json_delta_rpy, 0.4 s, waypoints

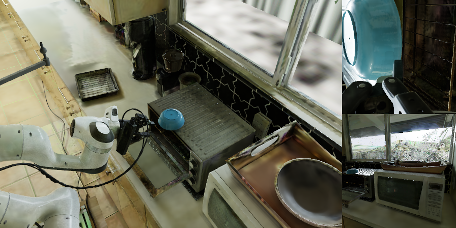R 438 253 248, 89 1 -45, -45 -6 -89, 55. Camera 111 -570 1173, 34 64 -69, 89 -46 0

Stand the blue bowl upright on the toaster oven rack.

{"arm": {"position": {"x": 36.1, "y": -5.4, "z": 22.4}, "rotation": {"roll": 3.0, "pitch": -7.3, "yaw": 1.2}}}
